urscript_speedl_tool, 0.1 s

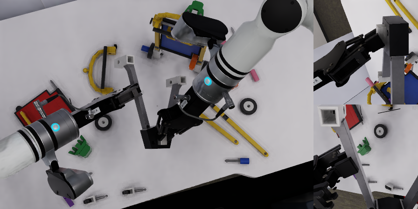R 17 727 138, -47 79 -38, 83 55 12, 14. L -49 704 215, 73 41 55, -56 82 13, 16. Camera 978, 0 97 26, 100 0 0

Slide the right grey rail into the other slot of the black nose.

speedl(in_tool([0.000, 0.000, 0.000, 0.00, 0.00, 0.00]), a=5) # right
rq_move(255) # right
speedl(in_tool([0.000, 0.000, 0.000, 0.00, 0.00, 0.00]), a=5) # left
rq_move(255) # left
